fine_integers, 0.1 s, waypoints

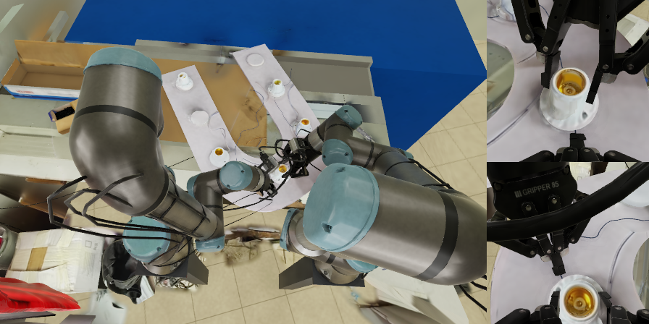R 290 -105 58, -14 48 -87, 96 29 0, 44. L 248 -60 30, 31 -39 -86, -79 -61 0, 1. Camera -144 39 942, 46 0 -89, 5 -100 2
29007,-10526,5759,-15993,-21638,-4299,4358,24837,-5981,2972,25461,-12452,6894,91

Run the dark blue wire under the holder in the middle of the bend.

28814,-10554,5605,-15996,-21591,-4279,283,24924,-5968,3005,25329,-12570,6770,22
